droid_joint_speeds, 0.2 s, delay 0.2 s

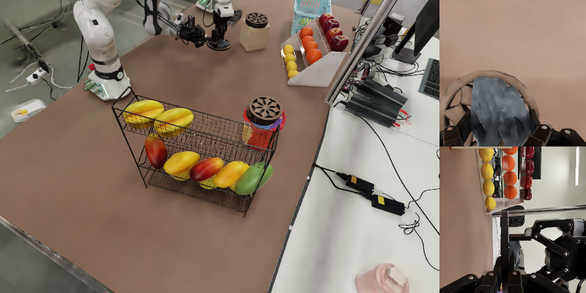R joints 59 39 31 -130 -104 74 71, 267 -60 142, 100 6 1, -1 1 100, 10. L joints -45 34 -20 -94 14 127 -73, 332 -70 151, 1 -2 -100, 6 -100 2, 75. Camera 855 -1143 871, -23 54 -81, 88 47 6

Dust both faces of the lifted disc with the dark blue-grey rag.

[0.01, -0.01, -0.01, -0.01, 0.01, 0.00, 0.00, 1.00, 0.20, -0.40, -0.03, -0.69, -0.05, 0.30, 0.06, 0.59]
